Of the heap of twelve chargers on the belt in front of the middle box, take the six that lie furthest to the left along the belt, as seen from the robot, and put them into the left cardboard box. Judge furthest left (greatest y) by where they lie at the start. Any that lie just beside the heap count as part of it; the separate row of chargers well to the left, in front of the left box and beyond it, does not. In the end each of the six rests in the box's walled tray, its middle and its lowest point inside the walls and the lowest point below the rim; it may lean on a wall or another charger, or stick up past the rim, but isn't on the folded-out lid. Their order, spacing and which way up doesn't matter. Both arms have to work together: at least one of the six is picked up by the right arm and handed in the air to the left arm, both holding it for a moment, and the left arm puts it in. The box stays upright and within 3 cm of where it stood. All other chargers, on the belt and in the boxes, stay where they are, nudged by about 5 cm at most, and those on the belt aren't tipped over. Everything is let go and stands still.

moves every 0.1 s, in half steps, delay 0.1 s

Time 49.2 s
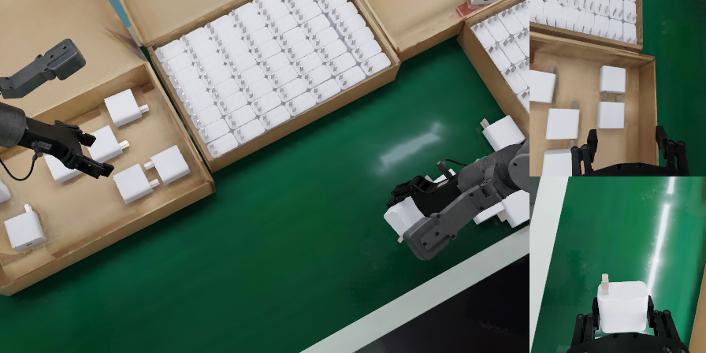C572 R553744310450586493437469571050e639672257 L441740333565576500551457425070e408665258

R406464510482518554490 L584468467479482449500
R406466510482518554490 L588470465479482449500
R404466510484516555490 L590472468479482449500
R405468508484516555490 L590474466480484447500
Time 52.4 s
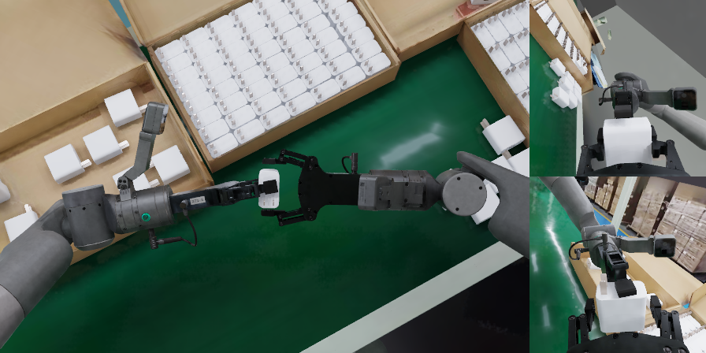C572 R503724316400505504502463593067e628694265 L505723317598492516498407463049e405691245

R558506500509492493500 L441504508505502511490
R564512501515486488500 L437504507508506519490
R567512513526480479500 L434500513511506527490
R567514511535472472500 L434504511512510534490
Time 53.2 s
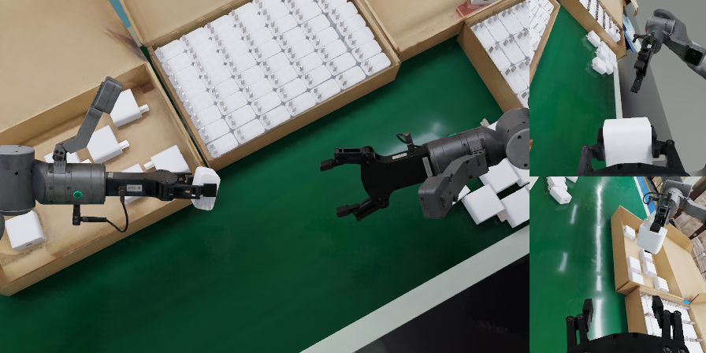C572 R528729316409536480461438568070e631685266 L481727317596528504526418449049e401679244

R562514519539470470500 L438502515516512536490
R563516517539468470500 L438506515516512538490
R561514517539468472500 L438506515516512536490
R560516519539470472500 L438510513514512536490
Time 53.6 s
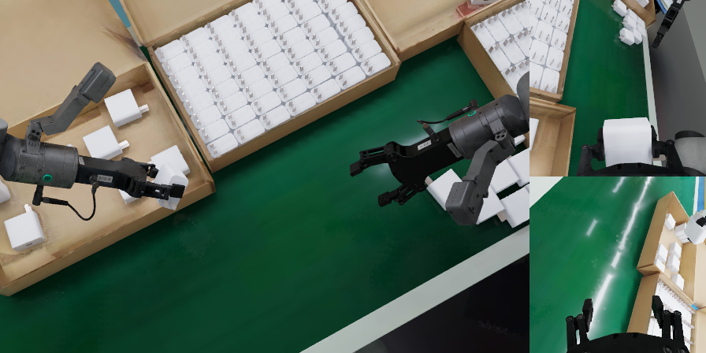C572 R542734319425561474434434536070e631682268 L468730319585553499541434437049e400673245

R561516517539468472500 L440512514516512538490
R561518515539468472500 L442514514516512538490
R561520515539468472500 L442516512516512536490
R561520515539468470500e515464492 L442520512514512536490
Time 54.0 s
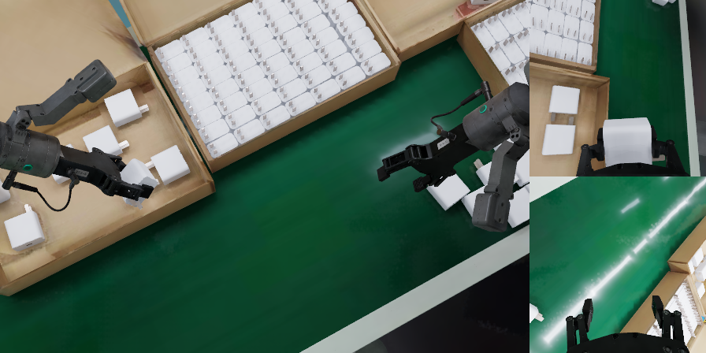C572 R555739322446582480417445500070e631678269 L455734321567575499551454427049e400667246

R559524512537468472500e521410494 L444524512514512538490
R563522513537466470500 L448526512516514538490
R575526516544462467500e519446478 L455530511516514536490
R571526514544462467500 L455534509514514538490
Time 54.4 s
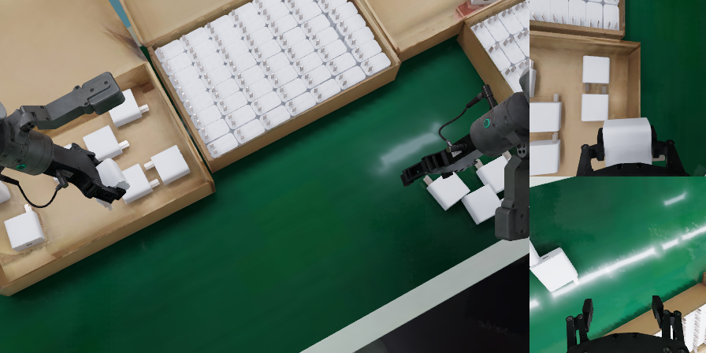C572 R567744326467594495411467468070e634668267 L443741323543590503553477418049e400664246

R559532509537468472500 L461542506512512534490
R548538503528474479500 L469546507511510529490
R536546500518484486500 L480550502506506519490
R526548497509490491500 L490552501503504510490
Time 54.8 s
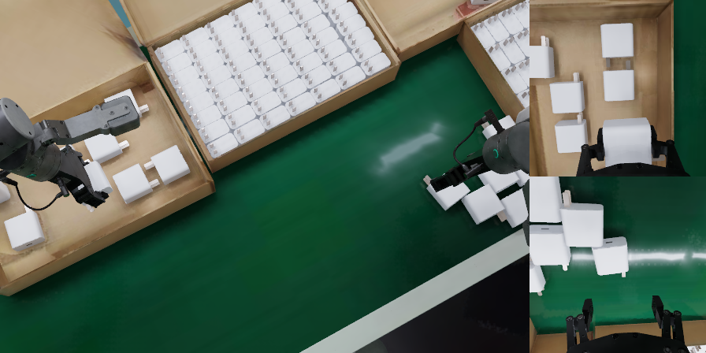C572 R579751330485598515417496444070e638667261 L435750325521597509549497413049e400663246

R515532494503496494500 L494532499501502506490
R505512492 L498510500
hold
hold
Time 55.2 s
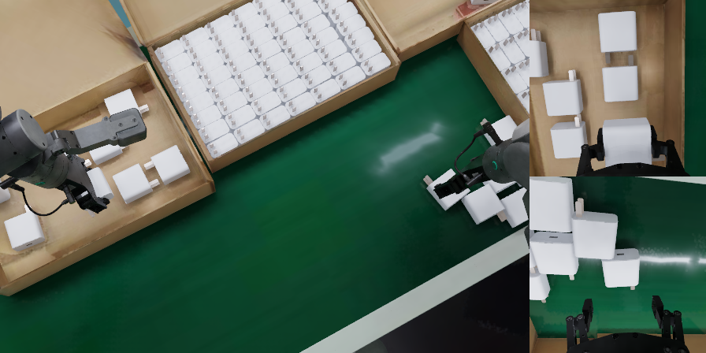C572 R581756329488598518419500442070e638667260 L434755324518598509548499412049e401665247

L498500504
hold
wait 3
R498524500 L500524500
R496548500500498500500 L500550500
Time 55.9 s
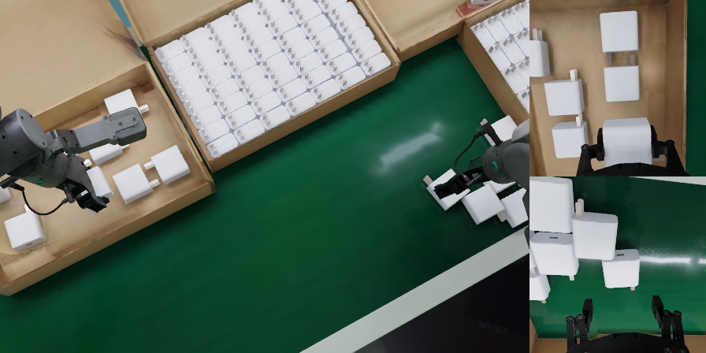C572 R581757329488598518419501442070e638668261 L434756325518598510548500412049e401665247

R496564498 L502568496
R498570498 L502572496
R500556496 L501558494
R500538496 L501540494
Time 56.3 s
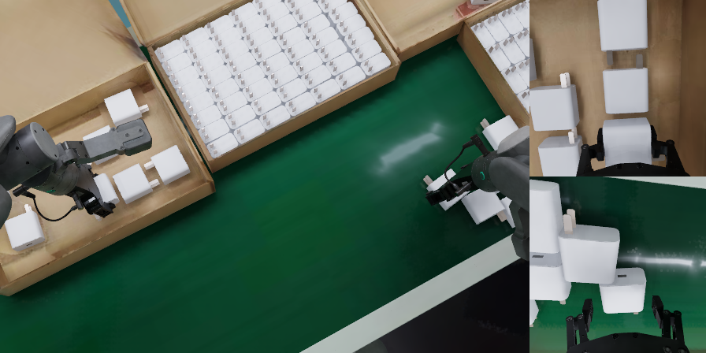C572 R581769329488598518419501441070e636670263 L434768325518598510548500412049e402670250

R500518500 L500520498
R498506500 L502506498
hold
hold
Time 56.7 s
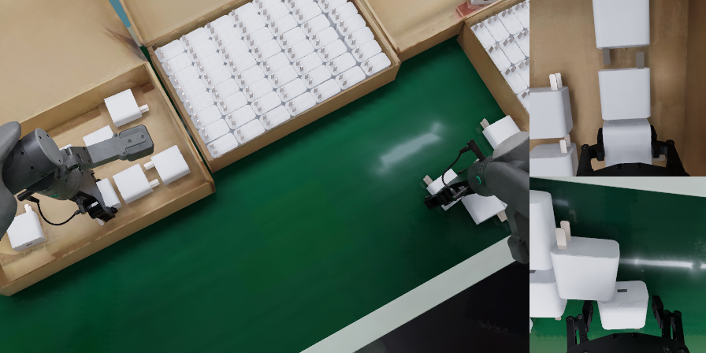C572 R581772329488598518419501441070e636671264 L434772325518598509548500412049e403672250

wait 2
R500500500500500500460 L502500498500500500523
R500500500500500500460 L500500498500500500523
R500500500500500500460 L500500500500500500519
R500500500500500502460 L498500500500500500505
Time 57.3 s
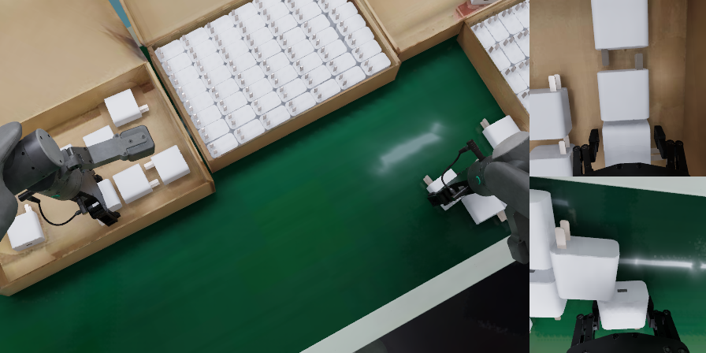C572 R581772329488598518419501441050e636672264 L434772325518598509548500412068e403672250

R500500500500500500460
R502500500500500500460
hold
R500478500 L500480500
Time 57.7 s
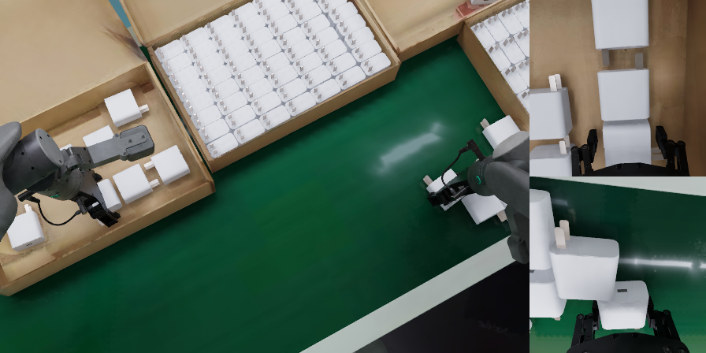C572 R581772329488598518419500441050e636671264 L434772325518598509548500412070e403672250

R500458500 L500458500
R495438506 L502442504
R491430505500502502490 L502436502500500498500
R472436501493510507490 L512436501497496488500
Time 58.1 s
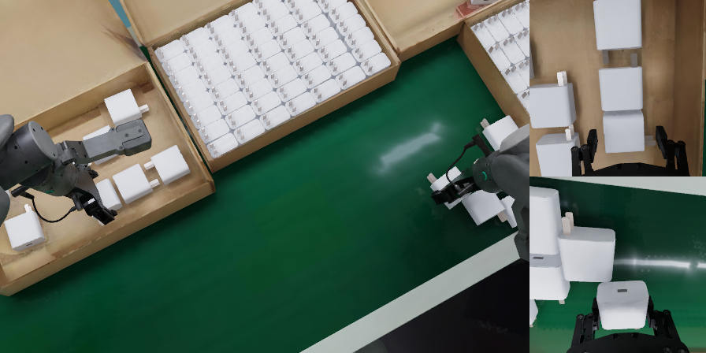C572 R580764328487598516419499441050e637669263 L435764324518598508548499412070e402669249

R456444497487516513490 L520438502494492479500
R446454496478522520490 L528442499491488469500
R444458498473530525490 L534446498488486462500
R444462498471534525490 L537454496486486462500
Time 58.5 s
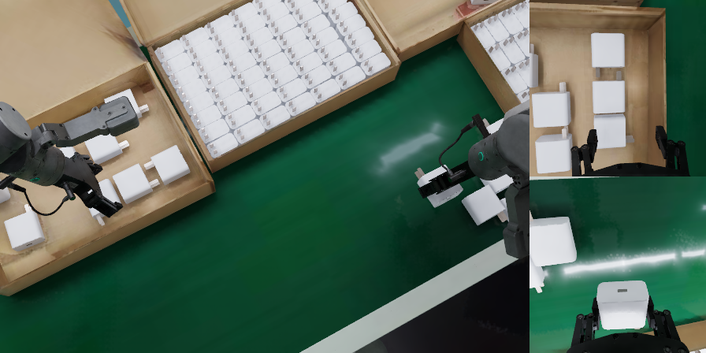C572 R571754325477597503412481456050e635668265 L440751323536593504552484416070e401666247

R444466498469536525490 L543458497486486462500
R442470496467536527490e485484527 L547462493486486460500
R442472496467534527490e485484523 L549466491486486460500
R444472496467534525490 L549472491484486462500
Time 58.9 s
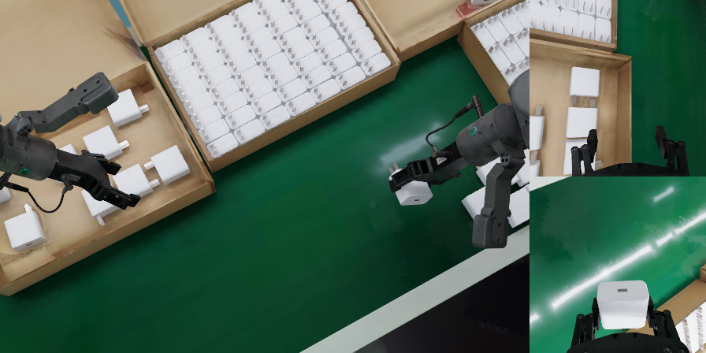C572 R557747323456589488412455488050e633667270 L450742322562579500551459424070e400668246

R442474494467534525490 L551472492484486462500
R443476492467534525490 L555474490484486460500
R443476492467534525490 L556476488484486460500
R441478490467534527490 L554480488484486460500
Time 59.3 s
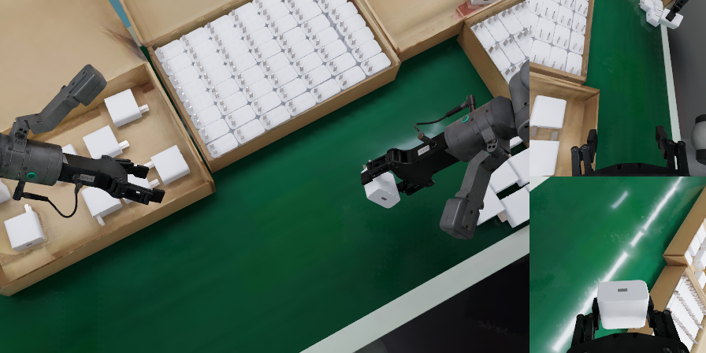C572 R544741321435574482424440524050e631666272 L462735320583557500543437435070e400673245

R441480488467534527490 L555480490484486460500
R439480487465534526490 L556482488484486462500
R439480487465534526490 L558484488484486462500
R437480485465534526490e507526487 L558486488484486460500
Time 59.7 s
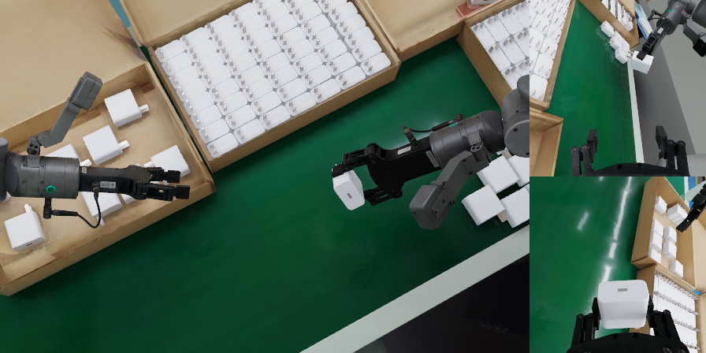C572 R531735319418555485447437557050e631668272 L474729319595530505528420448070e400679243

R437478485465534528490e508528485 L560488486484488460500
R437476487464536530490 L562490487486488462500
R439480485465536528490 L564490487486488464500
R439478485469530525490 L564492487489492475500
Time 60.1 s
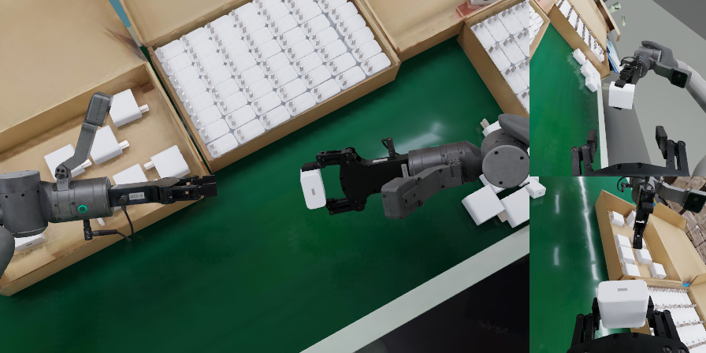C572 R518730318406533497479448583050e632673270 L485725317599502514508409458070e402687241

R439480485472526521490 L566494489492496483500e513540493
R441478490480518514490 L565494493497500492500e514536498
R445478488489508509490 L565498493
R466482494495502506490 L553496496
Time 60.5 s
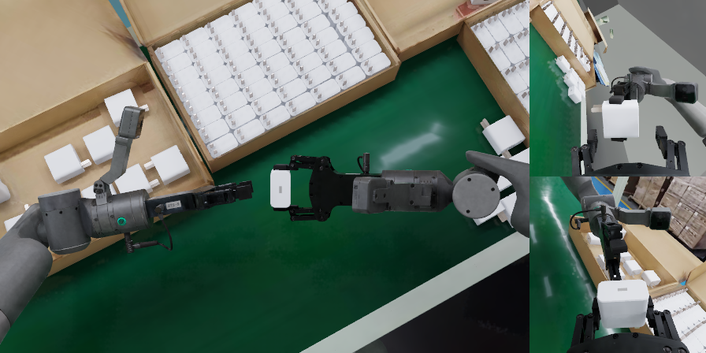C572 R506726316403522509500462592050e631675271 L498725316598493517500407463070e404693240

R488492497 L543498497
R500496502 L522498498
R500496502 L508498499
R500496502
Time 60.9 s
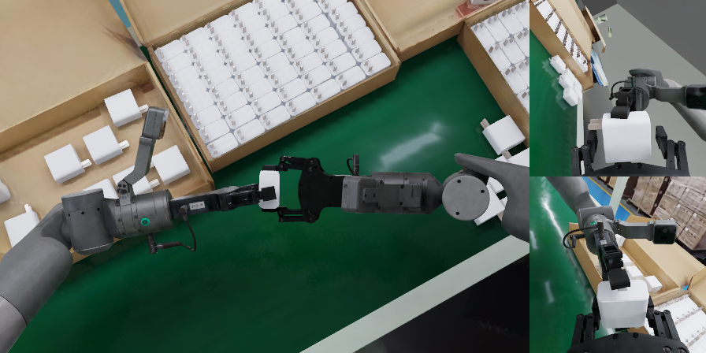C572 R503725315403520509501463593050e630676272 L505724315598493516499407463070e406695242

hold
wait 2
L502500500500500498460
L500500500500500498460
L500500498500500500460
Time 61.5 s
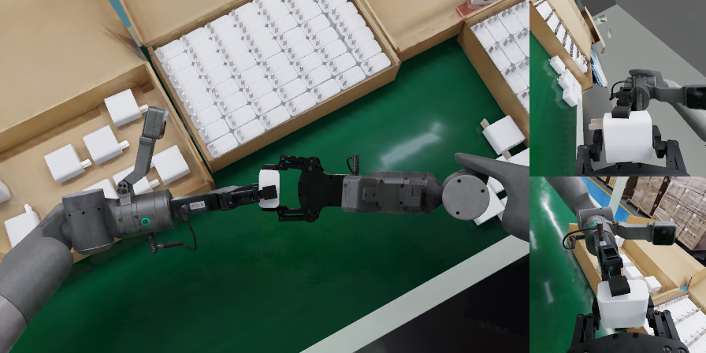C572 R503725316403520509501463593050e630676272 L505724315598492516499407463053e406695242

L500500500500500500460
L500500500500500500460
L500500500500500500460
hold
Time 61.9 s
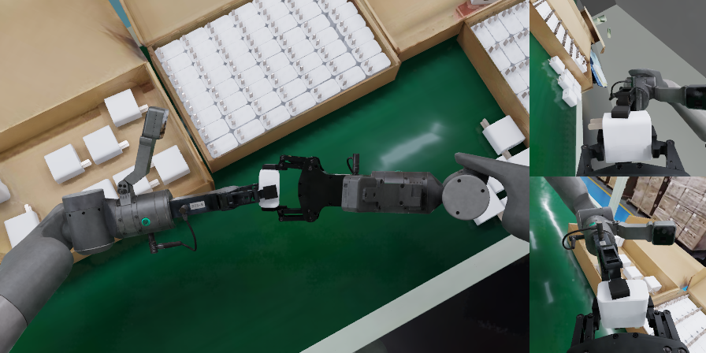C572 R503725316403520509501463593050e630676272 L505724315598492516499407463049e406695242

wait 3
R500500500500500500521
R500500500500500500521 L498500500
R520500498500500500519 L476502499
R540502498500500500505 L454500501502500502490
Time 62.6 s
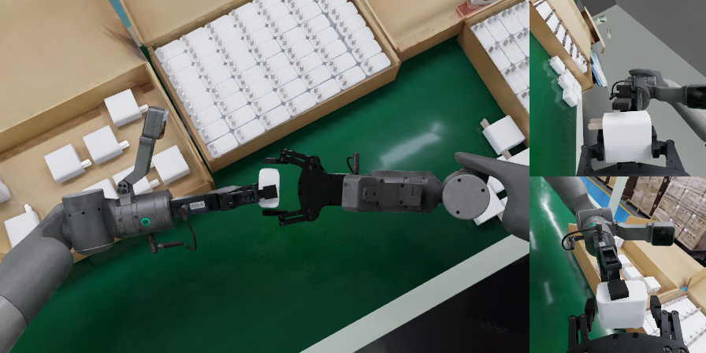C572 R504724316402520509501463593067e631676271 L504724315598492516498407463049e405695241

R568506499 L423504504506504519490
R585508497 L407504504513510532490
R578510503 L396502511518512542490
R562508501 L396504509519516548490
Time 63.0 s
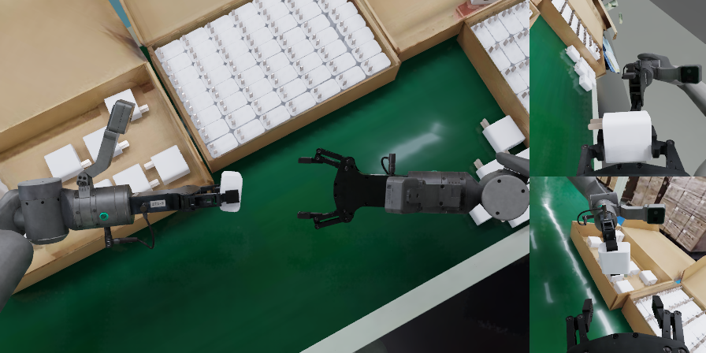C572 R517723315402519509501462593070e635672264 L489727314599508510511410457049e402688240

R534508500 L396502511523516551490
R512510501 L398506511523516551490e488460497
R500508498 L399508507521516551490e490462497
R500506498 L400508509521516551490
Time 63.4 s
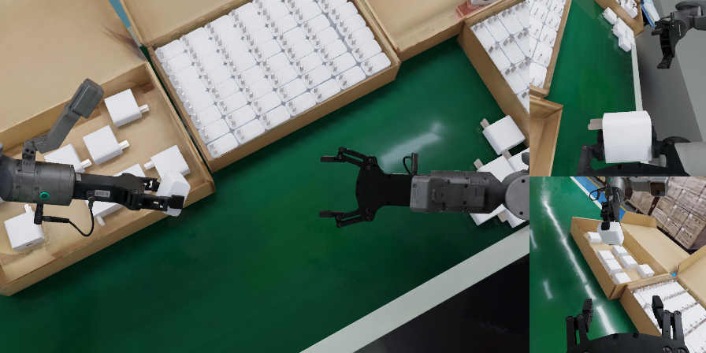C572 R523724316402519510502462593070e638671261 L467730315590544500536427442049e399678239

R500506496 L401514507521518551490
R500506496 L403516507521518551490
R500506498 L403522505521516551490
L407526506521518551490
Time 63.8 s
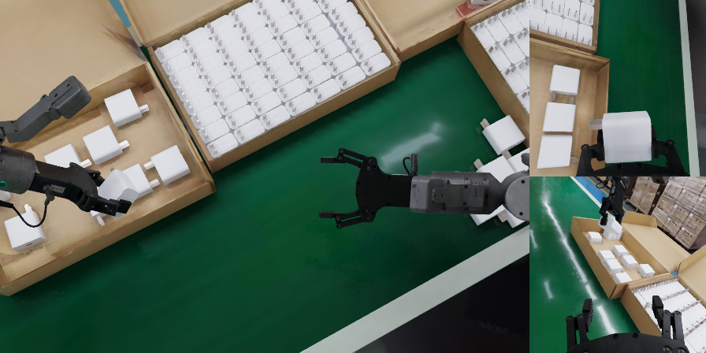C572 R523724315402520510502463593070e638671261 L446735316566575499551455427049e397671239

L411536504521518551490
L415542503521518551490
L426558500517516546490
L437568501516516540490
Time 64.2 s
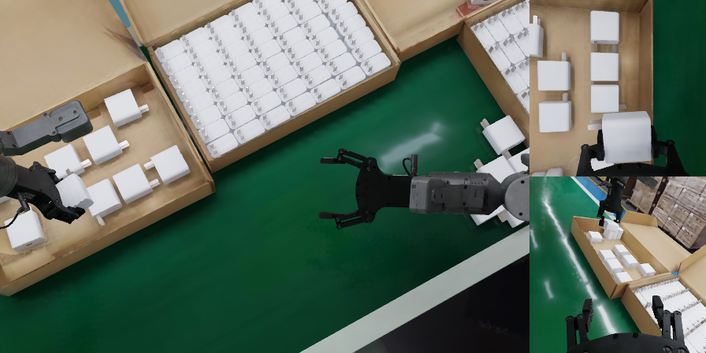C572 R523724315402520510502463593070e638671261 L426745317532594505552487416049e396667236

L464582498508510523490
L485592494501504508490
L495586493
L501574494
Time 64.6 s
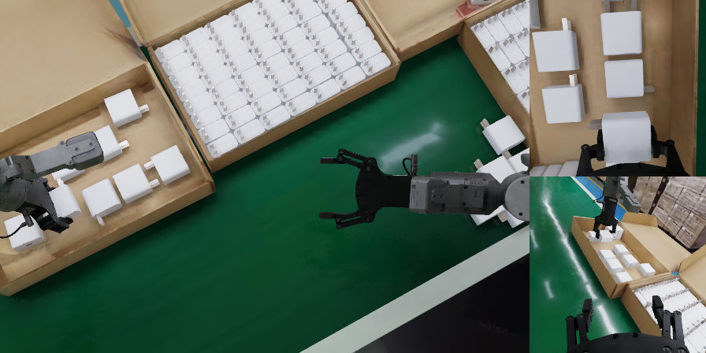C572 R523724315402520510502463593070e637671261 L419761317518598510548500412049e396670237

L502554498
L502538496
L500518498
L500506498
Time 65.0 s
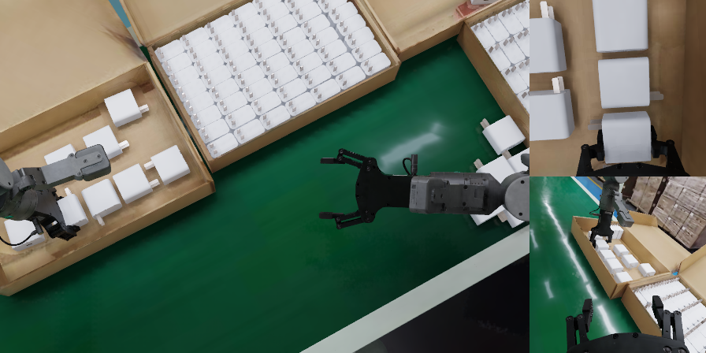C572 R523724315402520510502463593070e637671261 L419771317518598509548499412049e398674239

L502500502
hold
L502498502502500500523
L500498500502500500523
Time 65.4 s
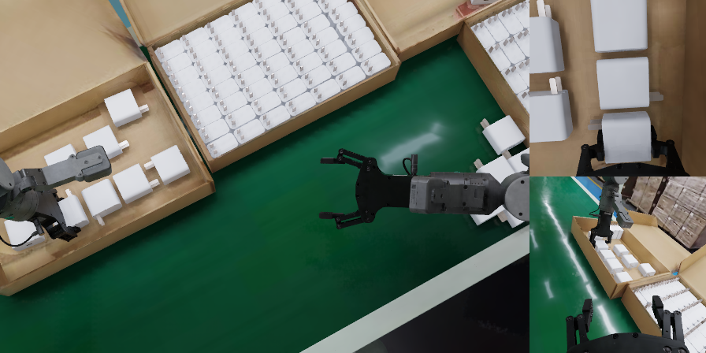C572 R523724315402520510502463593070e637671261 L419772317518598509547500412050e398674239

L500500498500500500519
L500500500500500500505
hold
hold
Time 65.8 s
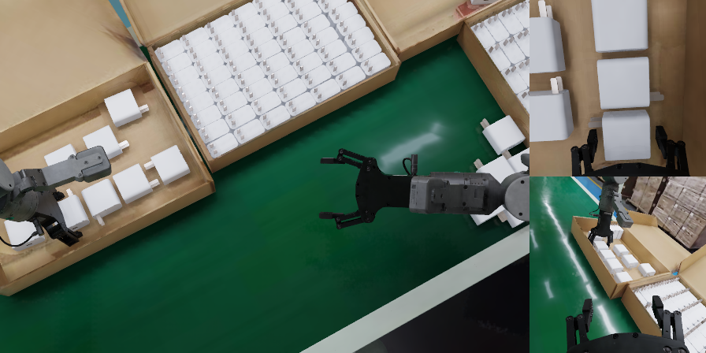C572 R523724315402520510502463593070e637671261 L419772317518598510548500412070e397674238

hold
L500474500
L500448500
L497412506
L497392506
L497402508
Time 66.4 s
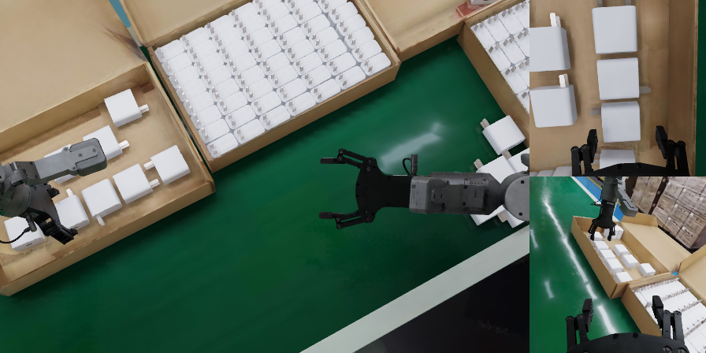C572 R523724315402520510502463593070e637671261 L420759316518598508547498412070e396670236

L497422508
L498458504
L498484504
hold
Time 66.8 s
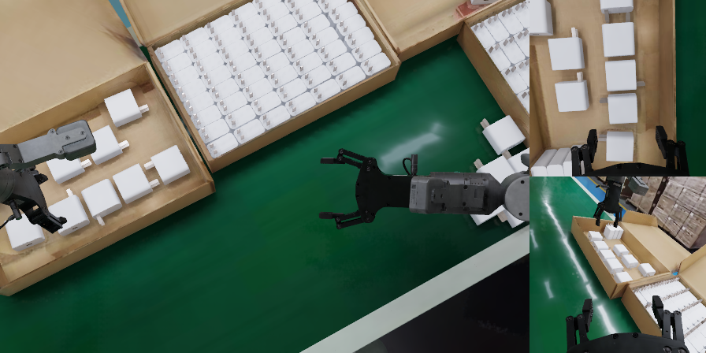C572 R523724315402520510502463593070e637671261 L420747317518598509547500412070e395666234

hold
hold
hold
hold
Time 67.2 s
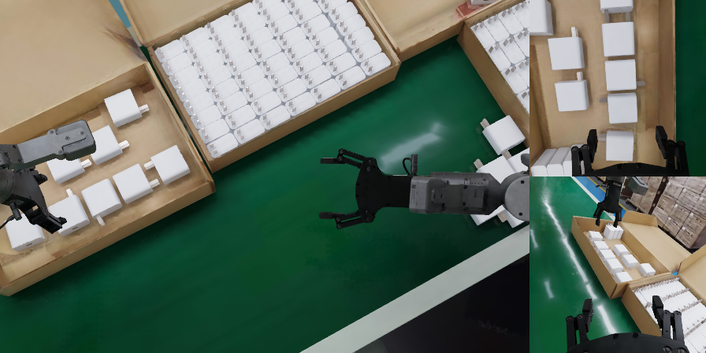C572 R523724315402520510502463593070e637671261 L420747317518598510547500412070e395666234

hold
hold
hold
hold
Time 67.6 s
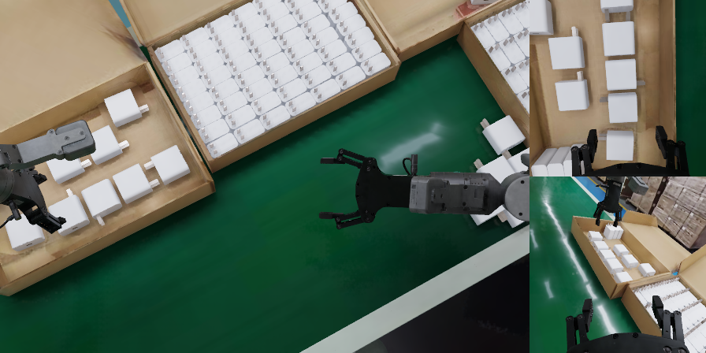C572 R523724315402520510502463593070e637671261 L419747317518598510547500412070e395666234

hold
hold
hold
hold
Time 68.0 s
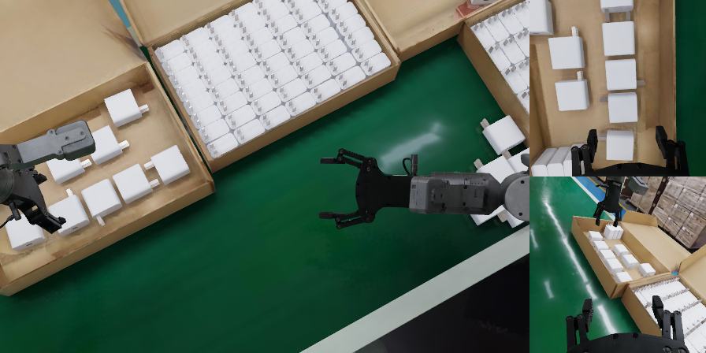C572 R523724315402520510502463593070e637671261 L419747317518598510547500412070e395666234

done
